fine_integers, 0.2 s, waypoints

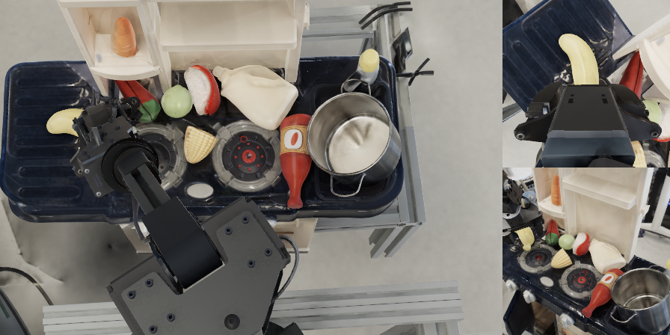R 266 138 42, 37 19 -91, 72 -68 15, 52. Camera -32 7 842, 30 -3 -95, -9 -100 0
26556,13781,4189,-27839,-12545,-6529,5200

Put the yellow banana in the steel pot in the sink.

26877,14010,3151,-27757,-12685,-6533,5200
